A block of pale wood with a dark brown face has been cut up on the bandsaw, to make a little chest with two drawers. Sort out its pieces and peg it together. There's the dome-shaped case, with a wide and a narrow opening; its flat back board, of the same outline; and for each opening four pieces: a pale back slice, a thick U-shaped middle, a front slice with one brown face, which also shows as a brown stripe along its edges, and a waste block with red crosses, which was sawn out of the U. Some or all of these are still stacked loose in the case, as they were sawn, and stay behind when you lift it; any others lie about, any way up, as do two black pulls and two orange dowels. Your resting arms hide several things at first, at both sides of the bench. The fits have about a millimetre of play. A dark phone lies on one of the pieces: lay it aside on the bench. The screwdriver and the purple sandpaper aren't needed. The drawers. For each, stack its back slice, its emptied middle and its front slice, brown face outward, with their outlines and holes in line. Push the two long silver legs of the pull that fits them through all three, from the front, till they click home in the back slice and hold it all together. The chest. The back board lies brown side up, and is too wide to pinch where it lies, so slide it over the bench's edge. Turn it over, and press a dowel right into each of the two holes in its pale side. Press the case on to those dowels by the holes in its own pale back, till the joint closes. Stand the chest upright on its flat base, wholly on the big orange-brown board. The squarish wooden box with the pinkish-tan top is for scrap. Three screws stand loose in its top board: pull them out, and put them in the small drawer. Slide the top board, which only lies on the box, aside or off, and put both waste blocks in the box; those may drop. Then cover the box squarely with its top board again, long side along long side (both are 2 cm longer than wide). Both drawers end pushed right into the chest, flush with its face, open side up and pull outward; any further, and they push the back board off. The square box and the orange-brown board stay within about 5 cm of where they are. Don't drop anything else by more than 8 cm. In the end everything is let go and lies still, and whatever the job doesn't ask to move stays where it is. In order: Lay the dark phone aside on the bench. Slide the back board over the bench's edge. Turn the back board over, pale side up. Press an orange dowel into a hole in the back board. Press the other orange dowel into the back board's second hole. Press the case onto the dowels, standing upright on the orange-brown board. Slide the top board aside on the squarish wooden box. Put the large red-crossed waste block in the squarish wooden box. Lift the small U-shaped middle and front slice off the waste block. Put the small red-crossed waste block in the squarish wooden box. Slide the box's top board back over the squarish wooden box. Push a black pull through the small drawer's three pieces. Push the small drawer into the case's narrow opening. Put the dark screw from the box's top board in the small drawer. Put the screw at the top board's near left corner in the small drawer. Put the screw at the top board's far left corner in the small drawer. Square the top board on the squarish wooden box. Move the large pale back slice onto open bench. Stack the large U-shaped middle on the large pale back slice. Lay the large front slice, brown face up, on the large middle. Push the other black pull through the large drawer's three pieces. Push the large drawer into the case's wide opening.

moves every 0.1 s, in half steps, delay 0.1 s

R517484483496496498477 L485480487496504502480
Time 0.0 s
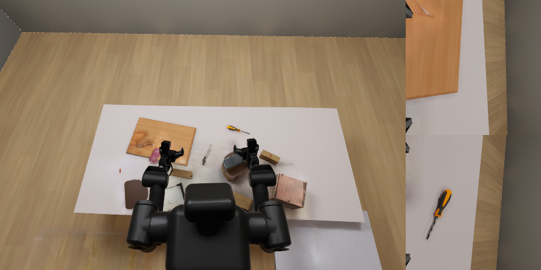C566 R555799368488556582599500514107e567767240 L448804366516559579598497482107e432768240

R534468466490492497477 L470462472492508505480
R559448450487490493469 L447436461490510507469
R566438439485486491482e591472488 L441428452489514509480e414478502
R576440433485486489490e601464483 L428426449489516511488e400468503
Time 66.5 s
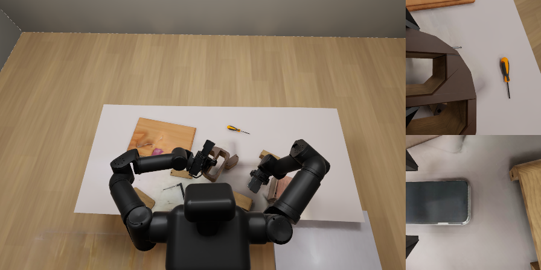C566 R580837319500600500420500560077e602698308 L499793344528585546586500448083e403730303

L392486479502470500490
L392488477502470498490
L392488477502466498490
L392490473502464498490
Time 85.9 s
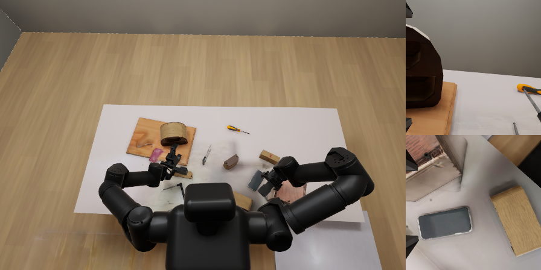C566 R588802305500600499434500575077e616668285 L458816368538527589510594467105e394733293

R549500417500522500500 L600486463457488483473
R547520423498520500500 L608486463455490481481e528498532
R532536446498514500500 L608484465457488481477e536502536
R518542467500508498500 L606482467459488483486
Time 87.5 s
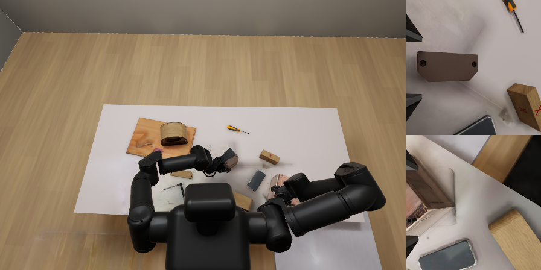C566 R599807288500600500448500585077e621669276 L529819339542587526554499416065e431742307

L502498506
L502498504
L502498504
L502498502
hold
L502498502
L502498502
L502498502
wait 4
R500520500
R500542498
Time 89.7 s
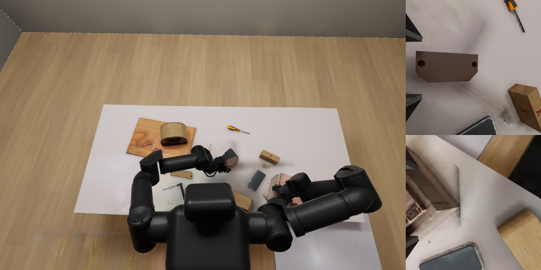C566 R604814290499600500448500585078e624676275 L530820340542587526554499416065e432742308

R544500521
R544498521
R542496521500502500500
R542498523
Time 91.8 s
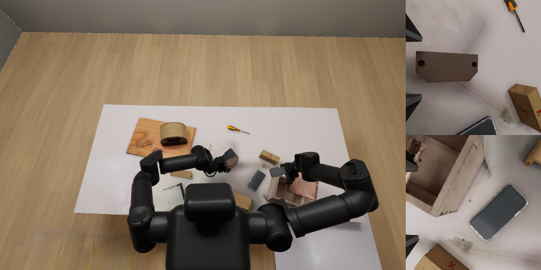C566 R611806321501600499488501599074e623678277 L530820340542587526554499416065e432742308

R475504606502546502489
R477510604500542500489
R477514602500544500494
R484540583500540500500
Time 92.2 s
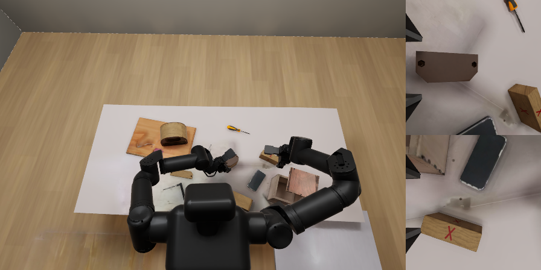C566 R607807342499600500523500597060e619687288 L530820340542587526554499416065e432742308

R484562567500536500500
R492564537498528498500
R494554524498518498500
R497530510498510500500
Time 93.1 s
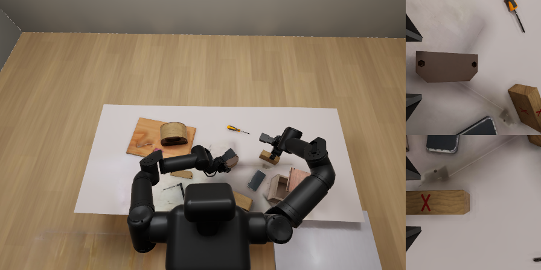C566 R604821355500600500548500588058e608699302 L530820340542587526554499416065e432742308

R498526498
R498522500
R498522502
R496522500
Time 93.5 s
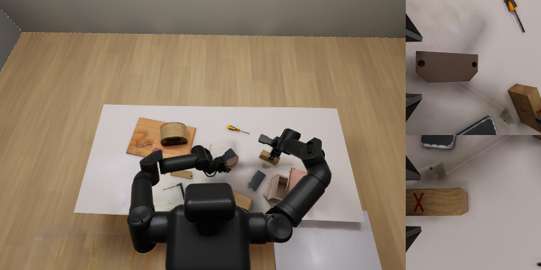C566 R604826355500600500548500588058e606702304 L530820340542587526554499416065e432742308

R498516500
R496514502
R498516500
R498516500
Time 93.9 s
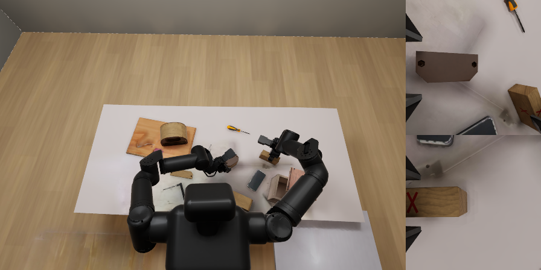C566 R604829355500600500548500588058e605705304 L530820340542587526554499416065e432742308

R498516500
R496508502500498500466
R496504500500498500466
R498500502500500500477
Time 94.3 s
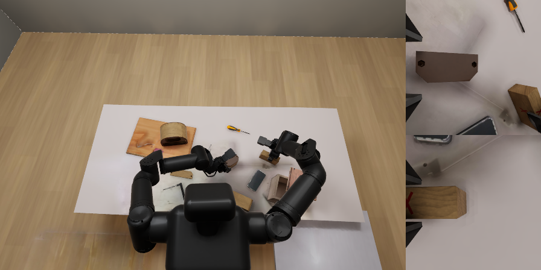C566 R604831355500600500548500588042e604707305 L530820340542587526554499416065e432742308

R498500502500500500486
R498500500500500500486
R498500500500500500486
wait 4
R498476500
R498450500
R502418506
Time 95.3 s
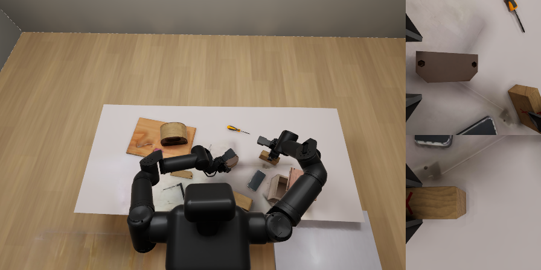C566 R604829355500600499548501588038e605704304 L530820340542587526554499416065e432742308

R502400506
R501386508
R500376506
R505378488502498502490
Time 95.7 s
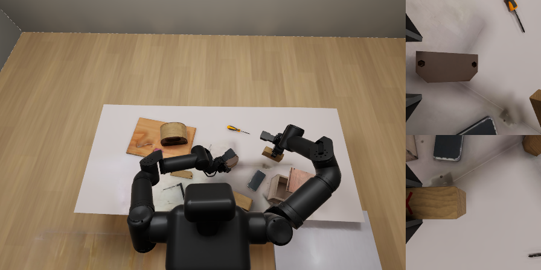C566 R604809354500600499548501588038e612691298 L530820340542587526554499416065e432742308

R508384467502496502490
R515418431502496500490
R516446407504494502490
R516476385500492504490
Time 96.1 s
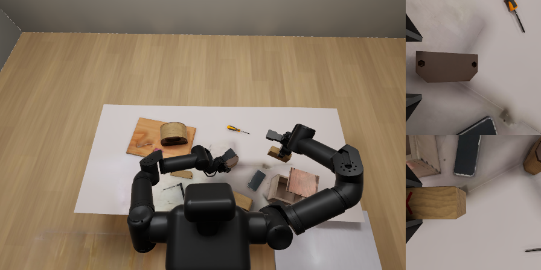C566 R607789344501600500545500589038e621681283 L530820340542587526554499416065e432742308

R524486404500496502490
R502496436500496504490
R490498445502492504490
R501494450502496502490
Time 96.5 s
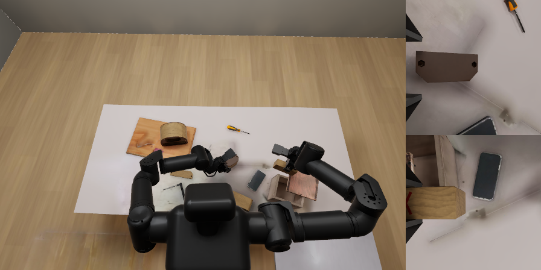C566 R610788326500600499541501591038e629684261 L530820340542587526554499416065e432742308

R523492424502498500490
R527494398502492498490
R532496374496492498490
R528498378496494500490
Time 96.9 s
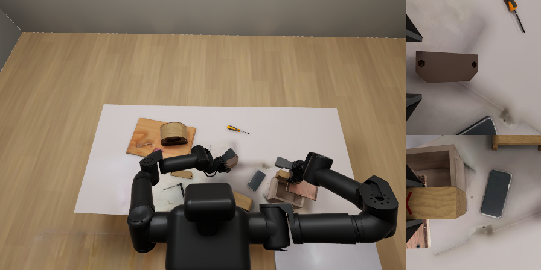C566 R612787312500600501537499593038e626669257 L530820340542587526554499416065e432742308

R528498382498494498490
R517518419
R507540455
R499530484
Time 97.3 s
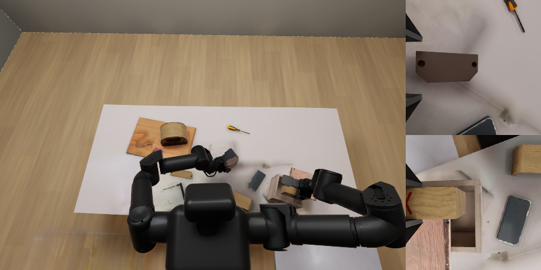C566 R617789291500600501533499594038e621656253 L530820340542587526554499416065e432742308

R501510492
hold
hold
hold
hold
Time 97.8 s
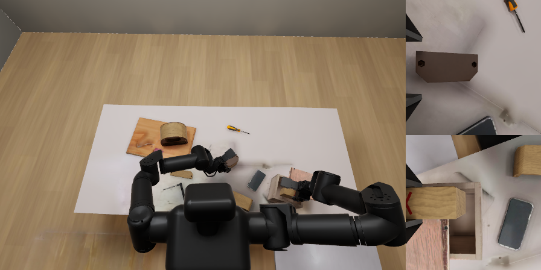C566 R617792289500600500533500594038e622659253 L530820340542587526554499416065e432742308

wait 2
R500510498
R498518498496500502490
R498532500
R500542504
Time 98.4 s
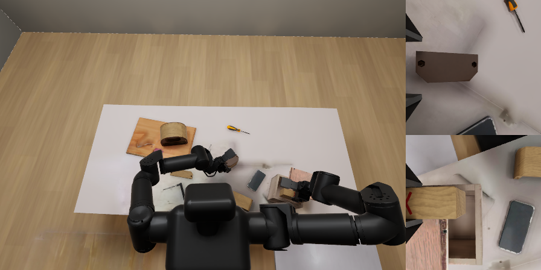C566 R617795289499600498533502594038e623661254 L530820340542587526554499416065e432742308

R498528502
R498524502
R502528506
R500530502
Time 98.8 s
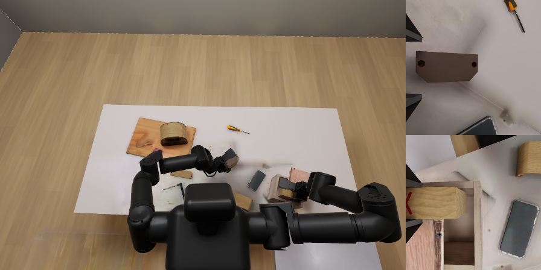C566 R617800289499600498533502594038e626667255 L530820340542587526554499416065e432742308

R500518504
R498514504
R500514504
R500514504
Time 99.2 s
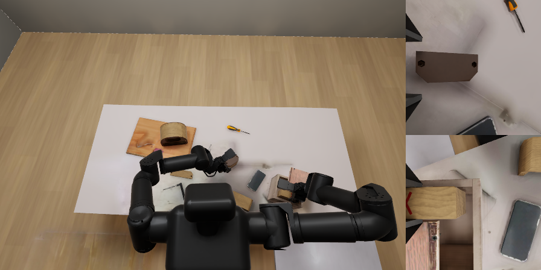C566 R617805289499600498533502594038e627672256 L530820340542587526554499416065e432742308

R500514504
R500514504
R500514504
R500508504
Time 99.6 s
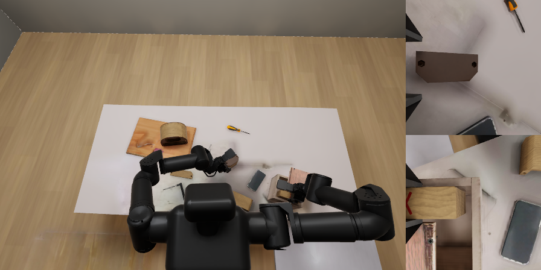C566 R617808288499600498533502594038e628674256 L530820340542587526554499416065e432742308

R498502504
R500500504
R500500504
R500500504
R498500504
R498500504
R498500504
R498500504
R500498504
R500498504
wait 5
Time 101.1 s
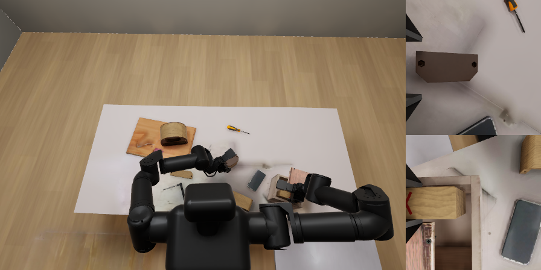C566 R617809289499600498533502594038e628676256 L530820340542587526554499416065e432742308

hold
hold
R498500500500500500514
R498500500500500500514
R498500500500500500512
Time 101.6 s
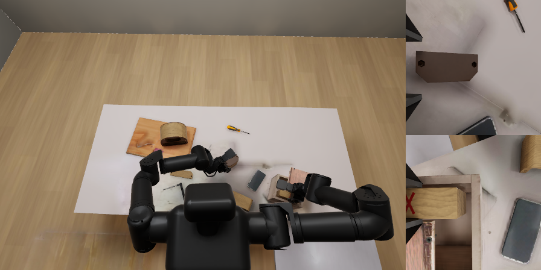C566 R617809289499600498533502594039e628676256 L530820340542587526554499416065e432742308

hold
hold
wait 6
L506514506
L513526509
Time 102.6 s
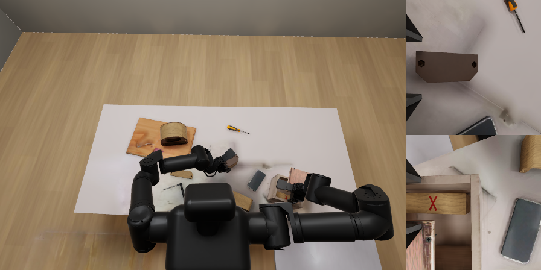C566 R617809289499600499533502594051e628676256 L530820340542587526554499416065e432742308

L508522503
L506522500
L508522503
L508522501
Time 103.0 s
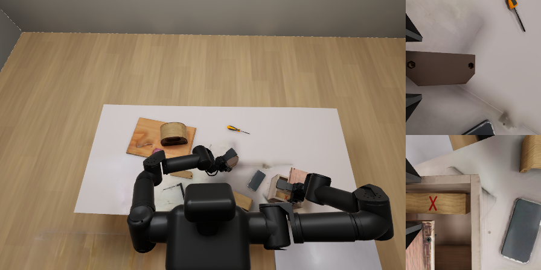C566 R617809289499600499533502594051e628676256 L532824342542587526554499416065e436743308

L506518500
L504516500
L504516500
L504516500
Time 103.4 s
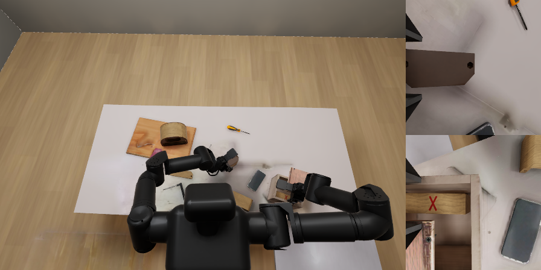C566 R617809289499600499533502594051e628676256 L533827343542587526554499416065e438744307

L506518500
L502512500500500502465
L500506496500500502465
L500504496500500500477
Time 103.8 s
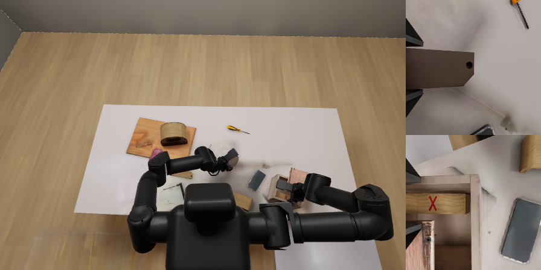C566 R617809289499600499533502594051e628676256 L534829343542587527554500416049e440744307

L500504496500500500487
L500504496500500500487
L498504496500500500487
L498504496
L498504496
L498504496
L498504496
L498504496
L498504496
L498504496
L498504496
R500480500 L498482496
R500460500 L498460496
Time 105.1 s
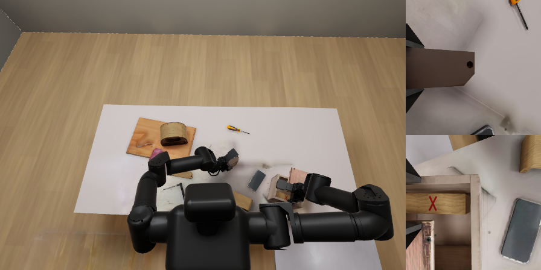C566 R617808289499600498533502594051e628676256 L534829343541587527554500416044e440744307

R474472528502488498500 L504442504
R441496550502478500500 L505438510
R406506568502472504500 L503438508
R405506573502470502500 L503438508
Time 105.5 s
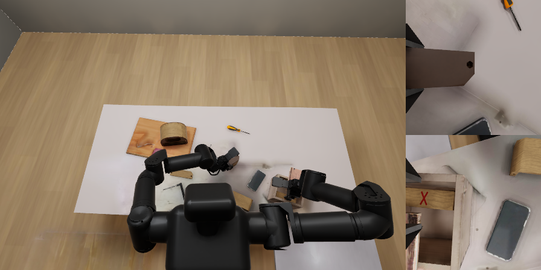C566 R610805295500600498524502597051e628677257 L534819342541587526554500416044e437742309

R399506577502470502500 L504438506
R399508575502470502500 L502438506
R397508573502472504500 L466454508
R397510571500474504500 L431472511
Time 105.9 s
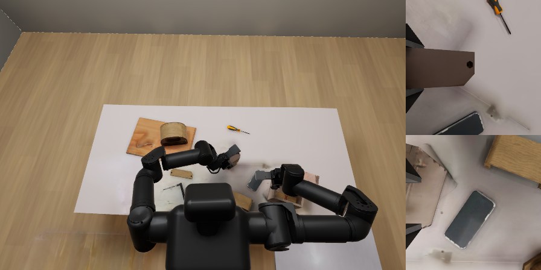C566 R591806310501600498500502600051e629703256 L533808342542587526554500416044e434738311

R395510579502472504500 L404484510e412470498
R397506583504472504500 L406480508e412464496
R407504580502472502500 L402480511
R407506578502470502500 L404480508
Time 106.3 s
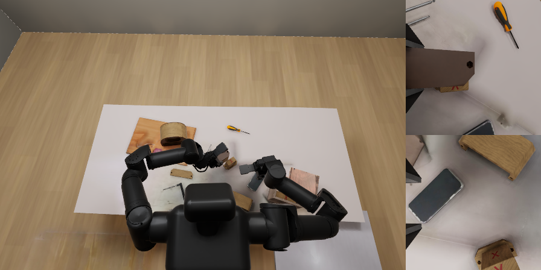C566 R570808324500600499479501598051e619732259 L515805343542587526554499416044e417733309

R409506580502470500500 L404480508
R409506578502470500500 L404480508
R413510576502472500500 L420482509
R419514572502472500500e437512582 L436484508
